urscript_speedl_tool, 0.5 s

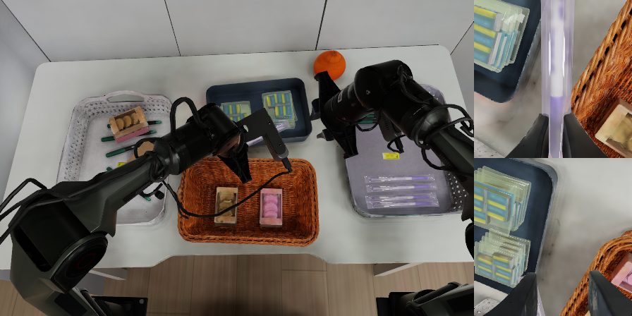R 133 659 354, -23 95 21, 29 28 -92, 31. L -45 706 329, 7 95 29, 42 24 -87, 8. Camera 864, -5 92 40, 100 6 0

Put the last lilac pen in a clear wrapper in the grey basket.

speedl(in_tool([0.000, 0.000, 0.000, 0.00, 0.00, 0.00]), a=5) # right
rq_move(173) # right
speedl(in_tool([0.052, 0.021, -0.007, 0.03, 0.05, 0.15]), a=5) # left
rq_move(255) # left
